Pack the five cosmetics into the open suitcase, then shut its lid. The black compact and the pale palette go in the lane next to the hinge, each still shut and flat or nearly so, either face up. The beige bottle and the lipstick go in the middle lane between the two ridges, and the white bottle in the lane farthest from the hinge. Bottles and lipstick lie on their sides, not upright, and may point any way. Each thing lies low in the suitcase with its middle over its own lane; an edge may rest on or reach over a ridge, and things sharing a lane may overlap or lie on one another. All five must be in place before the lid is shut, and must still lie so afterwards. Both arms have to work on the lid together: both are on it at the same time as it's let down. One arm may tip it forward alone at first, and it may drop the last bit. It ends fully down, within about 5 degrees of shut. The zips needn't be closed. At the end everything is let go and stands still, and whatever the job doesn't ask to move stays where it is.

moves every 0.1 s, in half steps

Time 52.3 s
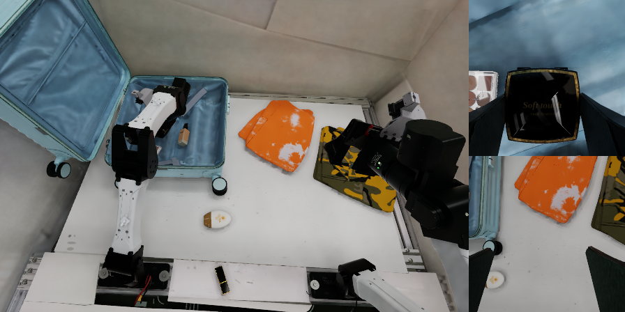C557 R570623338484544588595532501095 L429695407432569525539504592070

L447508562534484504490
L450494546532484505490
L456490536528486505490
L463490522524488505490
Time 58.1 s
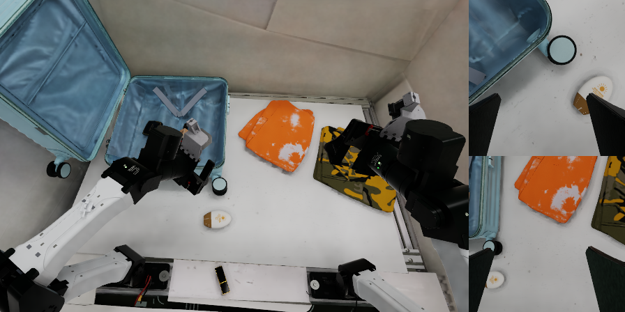C557 R570623338484544588595532501095 L479665342549570551570503429088

L598558373492626506500
L583580386492612506500
L568596403492598504500
L547622430490572504500
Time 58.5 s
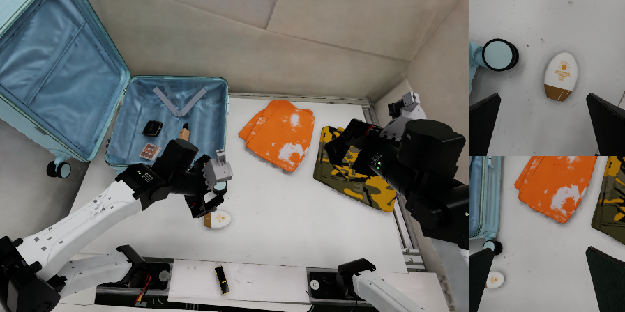C557 R570623338484544588595532501095 L490671329564573523530504405088

L536634452492556500500
L529608475496536494500
L528578489500524490500
L528540497501516488500
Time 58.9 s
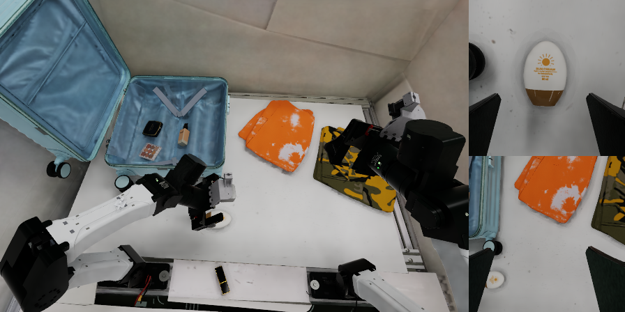C557 R570623338484544588595532501095 L491689323563578508512501401088

L528520499501512486500
L524516495498510490500
L518520489496510492500
L513522485494510494500
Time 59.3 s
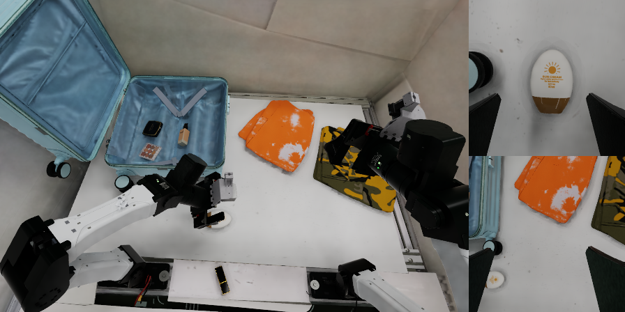C557 R570623338484544588595532501095 L493689325565575510511504401088

L513522483492508494500
L511520483492508496500
L508510490496506496500
L506502496
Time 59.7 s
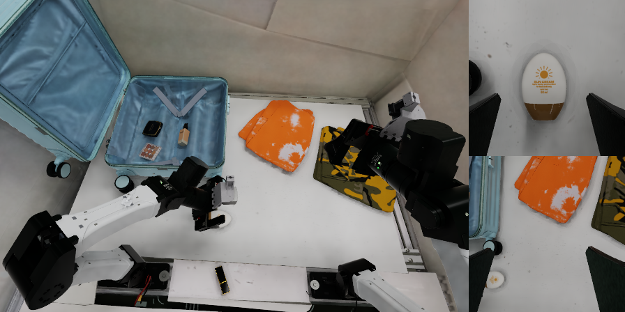C557 R570623338484544588595532501095 L494692323567574505507500400088

hold
hold
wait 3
L496512500
L496524502
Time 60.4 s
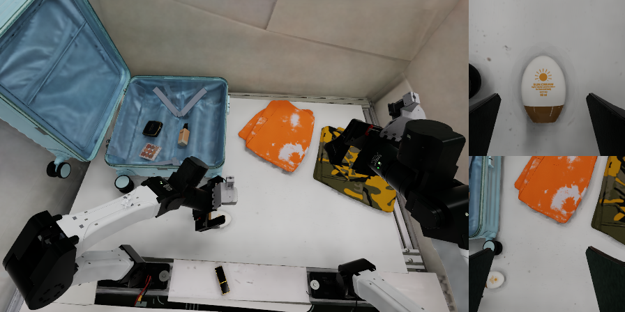C557 R570623338484544588595532501095 L494692322567574504506500400088

L498550504
L500570506500496500500
L502574508
L505564512
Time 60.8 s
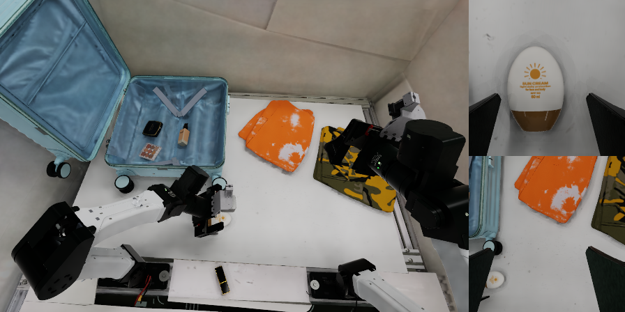C557 R570623338484544588595532501095 L493704320565576502506498400088

L511538520506496496500
L513520521508496494500
L511512518506496496500
L507508514504496498500
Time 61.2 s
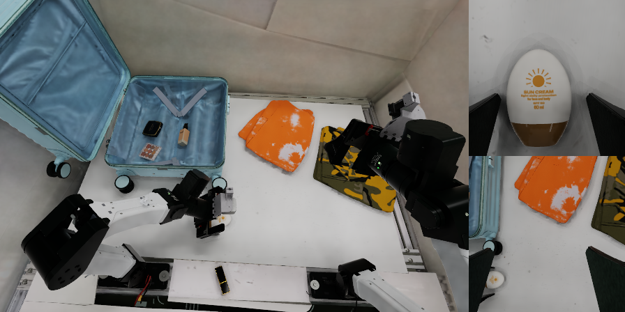C557 R570623338484544588595532501095 L494707322567574504506500400088

L504508510
L500508508
L498508506
L498506504
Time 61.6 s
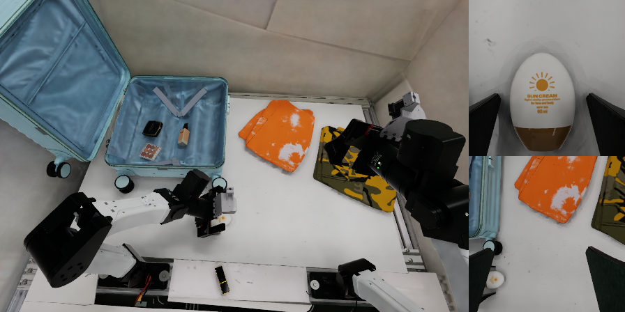C557 R570623338484544588595532501095 L494708322568574504506501400088

L498506502
L498506502
L498506502
L496506502
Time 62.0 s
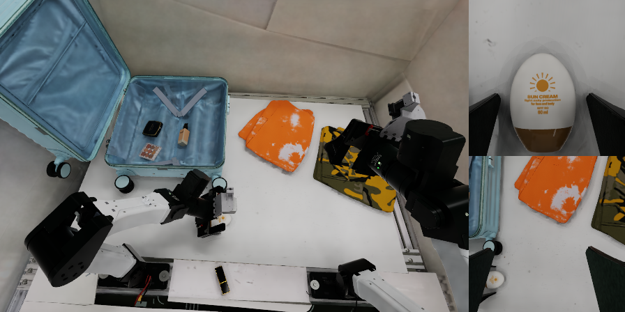C557 R570623338484544588595532501095 L495708322568574504506501400088

L496504502
L496502502
L496502502
L496502502
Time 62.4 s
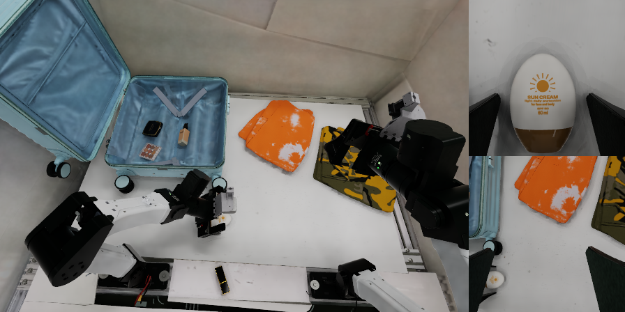C557 R570623338484544588595532501095 L495708322568574505506500400088

L496504502
L496504502
L496504502
L498502500
